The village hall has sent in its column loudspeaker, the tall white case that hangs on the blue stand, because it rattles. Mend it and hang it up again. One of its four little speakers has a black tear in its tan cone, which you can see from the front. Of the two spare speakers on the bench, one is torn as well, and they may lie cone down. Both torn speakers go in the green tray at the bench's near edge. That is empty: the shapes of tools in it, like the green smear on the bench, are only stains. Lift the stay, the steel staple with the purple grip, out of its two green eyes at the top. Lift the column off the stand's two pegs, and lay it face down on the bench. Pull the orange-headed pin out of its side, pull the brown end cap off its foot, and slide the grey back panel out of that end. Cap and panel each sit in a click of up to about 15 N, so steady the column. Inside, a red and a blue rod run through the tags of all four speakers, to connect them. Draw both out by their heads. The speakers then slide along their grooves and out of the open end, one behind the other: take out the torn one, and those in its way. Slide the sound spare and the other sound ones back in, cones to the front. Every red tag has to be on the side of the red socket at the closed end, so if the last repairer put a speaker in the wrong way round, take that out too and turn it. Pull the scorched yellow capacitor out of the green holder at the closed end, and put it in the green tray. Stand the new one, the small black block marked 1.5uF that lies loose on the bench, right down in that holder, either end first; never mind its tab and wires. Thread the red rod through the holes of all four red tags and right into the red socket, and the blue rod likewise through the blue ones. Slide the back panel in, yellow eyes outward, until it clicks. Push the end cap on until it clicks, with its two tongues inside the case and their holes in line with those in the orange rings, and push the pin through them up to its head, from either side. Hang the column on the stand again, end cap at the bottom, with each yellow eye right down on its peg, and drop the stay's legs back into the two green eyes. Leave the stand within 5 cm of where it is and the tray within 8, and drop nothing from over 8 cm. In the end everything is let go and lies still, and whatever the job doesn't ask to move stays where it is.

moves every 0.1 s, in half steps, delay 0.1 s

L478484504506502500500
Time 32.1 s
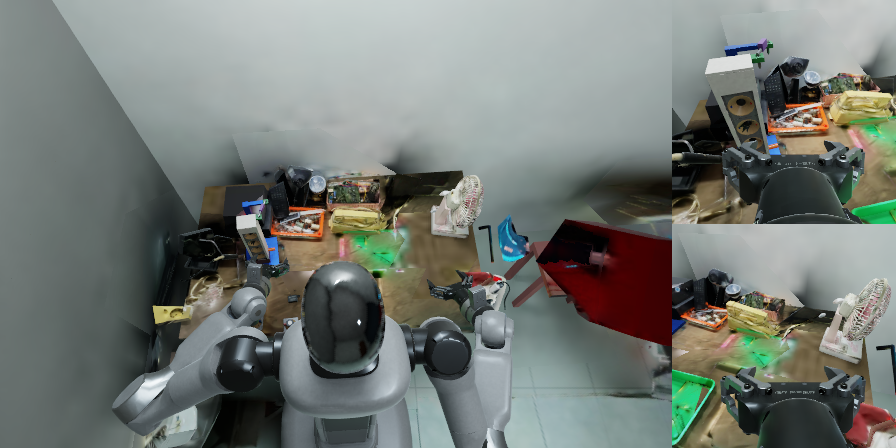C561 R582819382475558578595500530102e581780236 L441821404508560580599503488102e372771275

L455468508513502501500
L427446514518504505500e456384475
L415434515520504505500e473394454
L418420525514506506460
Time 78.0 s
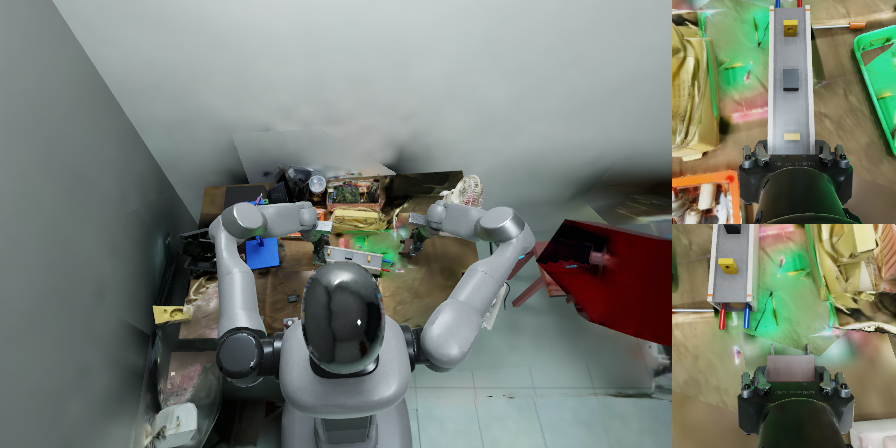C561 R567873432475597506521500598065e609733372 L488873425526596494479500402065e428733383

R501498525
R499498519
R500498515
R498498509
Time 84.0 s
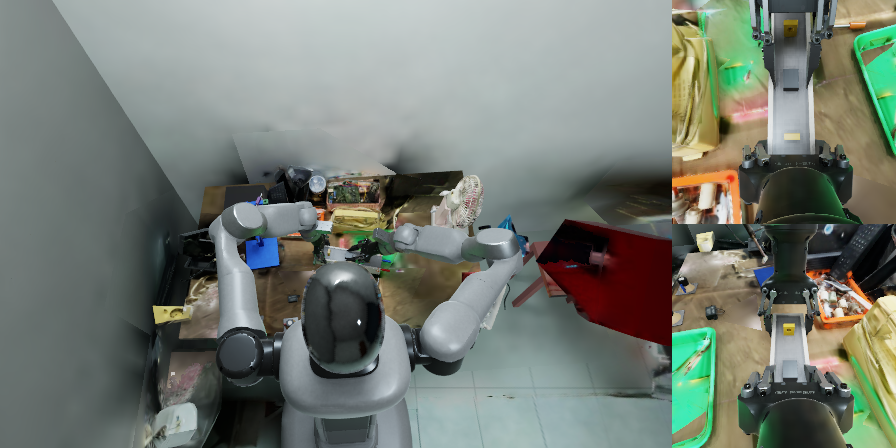C561 R504865421431571514520501598032e610753367 L487873425526596495479500402065e428733383

R502502499500500500469
R502502499500500500479
R499502498500500500479
R499502498500500500479
R500502500
R500500500
R502500499
R500500500
R515500496
R531500493
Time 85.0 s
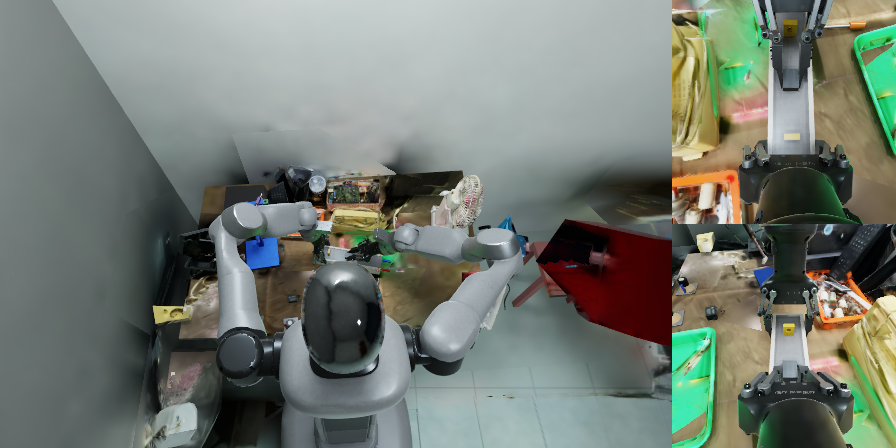C561 R505865421430570514520501598022e611753366 L488873425526596495479500402065e428733383

R557502488
R579506484 L492502502
R557502488 L495500504
R553502488e531498469
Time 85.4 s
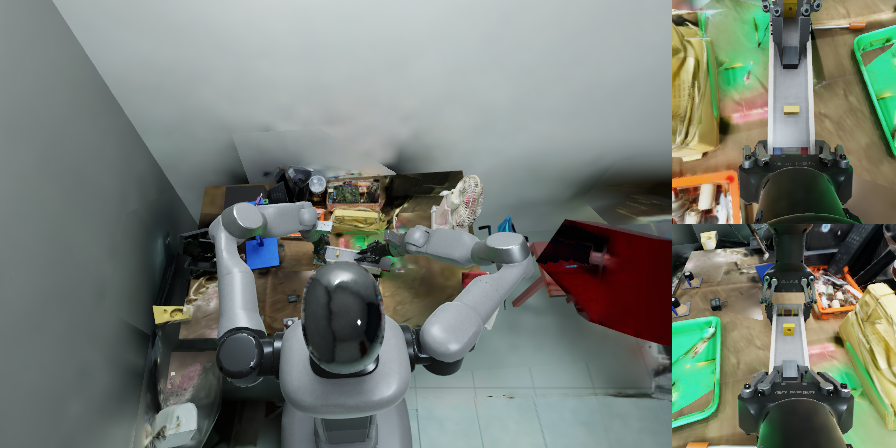C561 R516865418430570514521501598022e617751361 L488873425526596495479500402065e428733383

R562502485e535498461
R576502483
R551500490
R551502488
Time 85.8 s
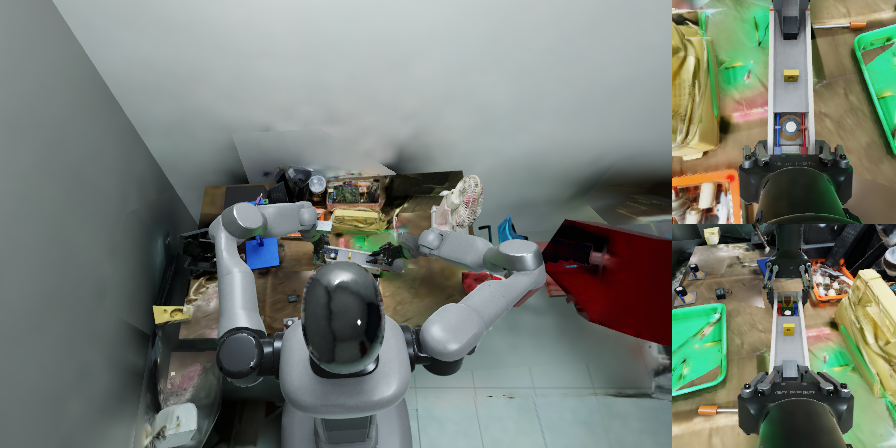C561 R528865416430570514521501598022e623750355 L487873425526596495479500402065e428733383

R562502485
R578502483
R555502489e522498467
R555502489e520500467
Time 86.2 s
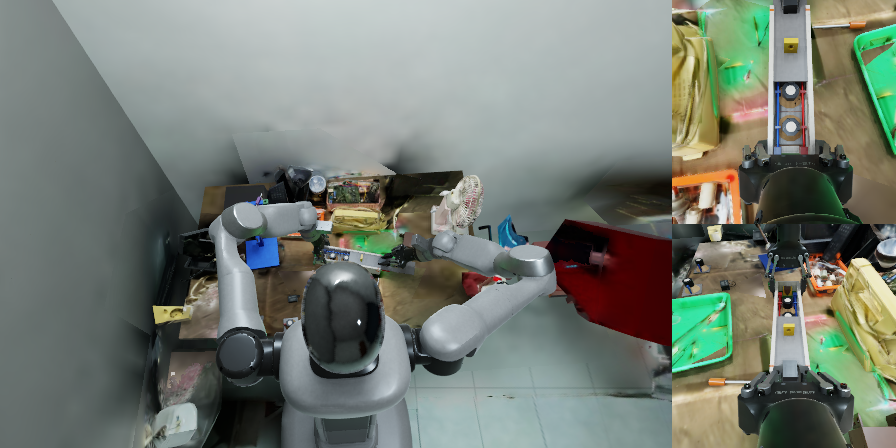C561 R539865413430570514520501598022e627748349 L487873425526596494479500402065e428733383

R563502487
R577502485
R553502489
R553500489
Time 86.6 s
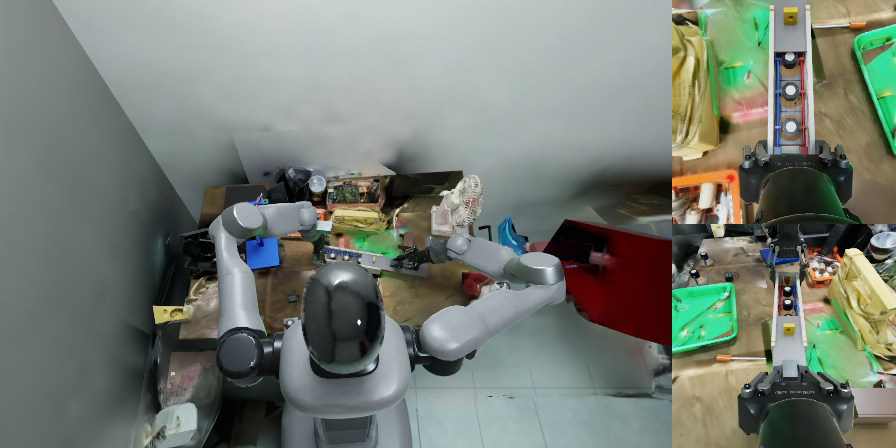C561 R551865411430570514520501598022e631747343 L487873425526596495479500402065e428733383

R562500485
R578502483e518498462
R553502489e513504472
R551500490
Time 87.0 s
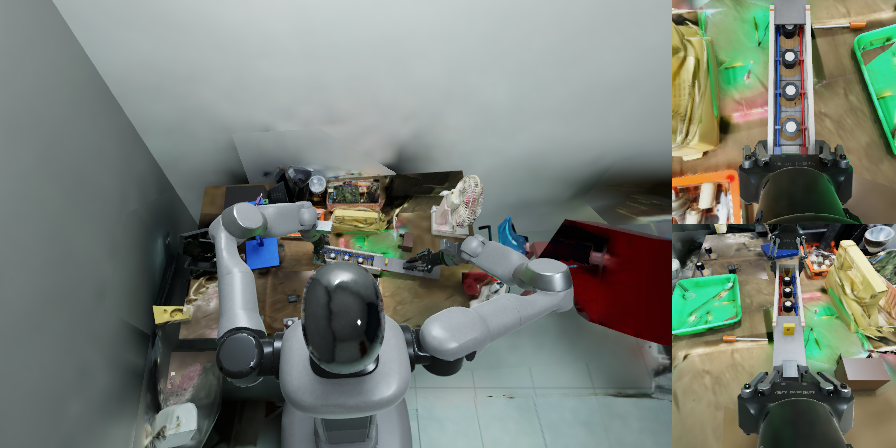C561 R563865408431571514521501598022e633746338 L487873425526596495479500402065e428733383

R559498488
R555500489
R529502471
R509500450
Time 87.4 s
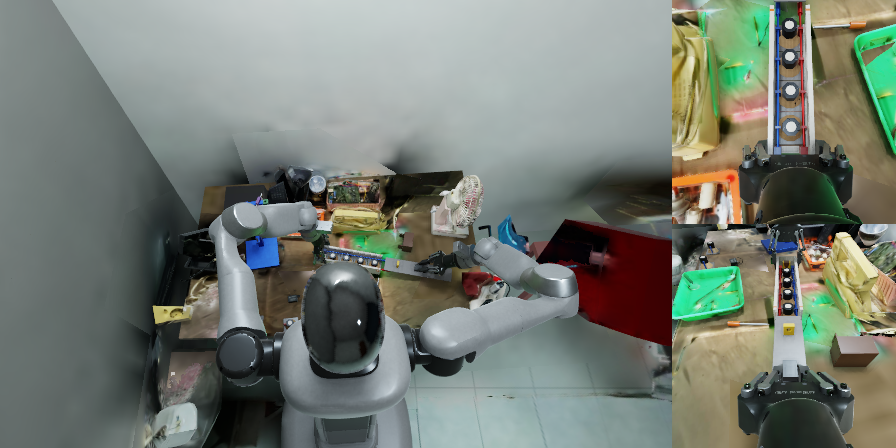C561 R572865405431571514521500598022e635745334 L487873425526596495479500402065e428733383

R499504428
R491502430
R486500442
R490512463e504506478
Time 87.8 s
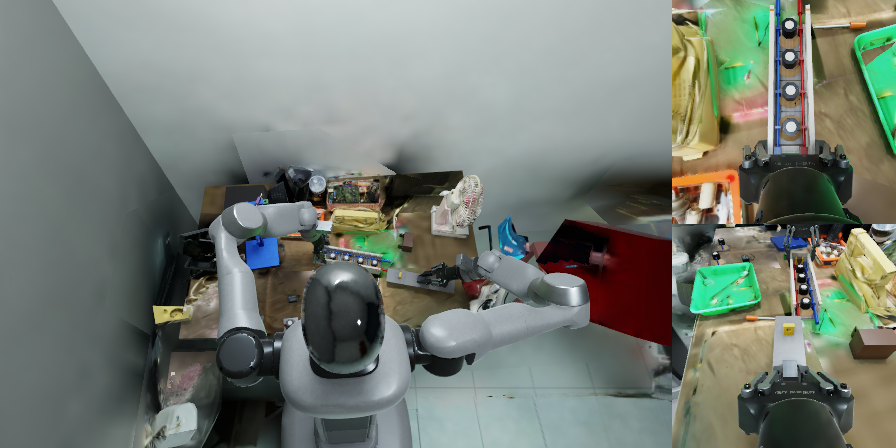C561 R572866392431571514521501598022e638744328 L487873425526596495479500402065e428733383

R492522479e500516492
R492524488
R495514497
R494510502
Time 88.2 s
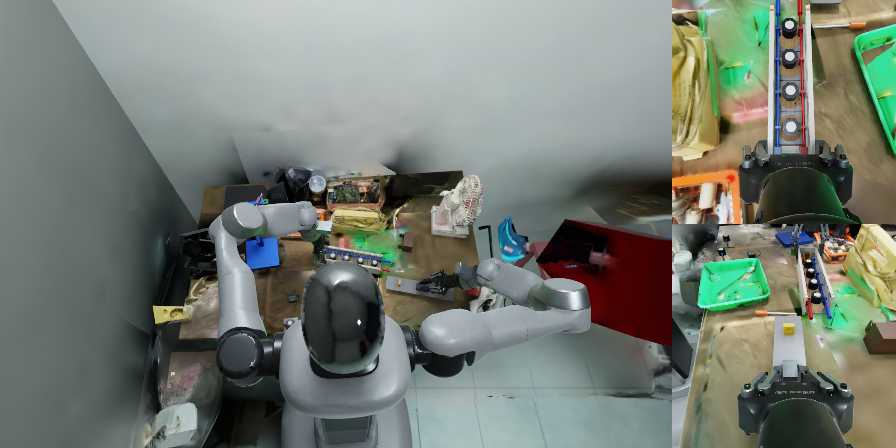C561 R572871389431571514521501598022e638745326 L487873425526596495479500402065e428733383

R497514503
R494514502
R496514501
R496512501
